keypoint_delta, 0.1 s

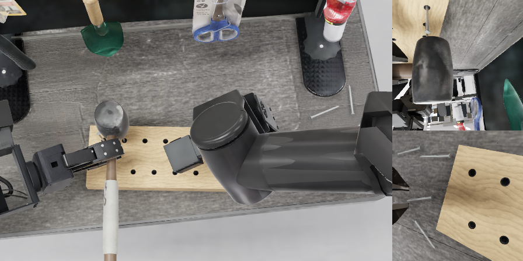R 118 1059 312, 31 94 16, -33 -5 94, 18. L -136 1006 277, 88 28 39, 31 -95 0, 21. Camera 1112, 0 96 30, 100 0 0

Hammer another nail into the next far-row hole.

R487512503531486505522490511 L498517487493534495504493493
